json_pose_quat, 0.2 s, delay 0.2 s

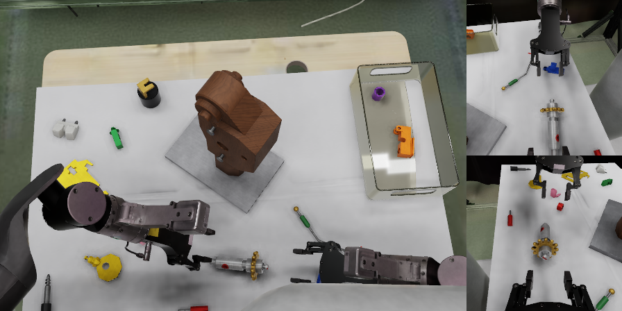R 209 -59 69, 15 87 -47, 99 -14 4, 43. L 247 111 95, -12 -67 -73, -99 14 4, 41. Camera 112 64 964, 32 -1 -95, -3 -100 0
{"right": {"position": [0.209, -0.059, 0.069], "rotation": [0.322, -0.640, -0.571, -0.401], "gripper": 0.043}, "left": {"position": [0.247, 0.111, 0.095], "rotation": [0.289, 0.616, -0.696, 0.228], "gripper": 0.041}}

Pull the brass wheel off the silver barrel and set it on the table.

{"right": {"rotation": [0.323, -0.640, -0.571, -0.401], "gripper": 0.042}, "left": {"position": [0.244, 0.108, 0.086], "rotation": [0.292, 0.608, -0.705, 0.217], "gripper": 0.040}}
